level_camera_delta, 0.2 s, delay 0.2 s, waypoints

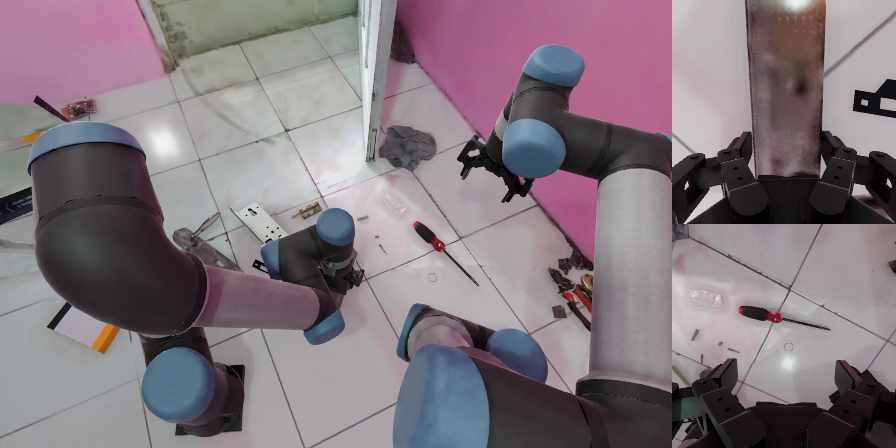R 308 642 474, -2 100 -1, 78 1 -63, 85. L 0 937 386, 0 100 0, -96 0 29, 60. Camera 956, 0 86 51, 100 0 0

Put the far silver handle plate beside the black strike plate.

R500500500 L500482500500500500525
